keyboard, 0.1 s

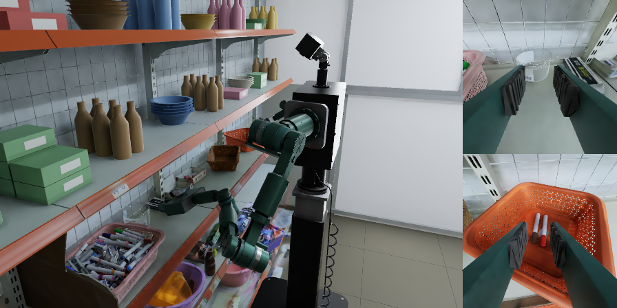R 161 646 2245, -72 58 39, 48 1 88, 28. L -266 659 1213, -80 39 46, 50 0 87, 32. Camera 779, 0 34 94, 100 0 0

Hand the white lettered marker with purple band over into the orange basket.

L> a1 s5 x2
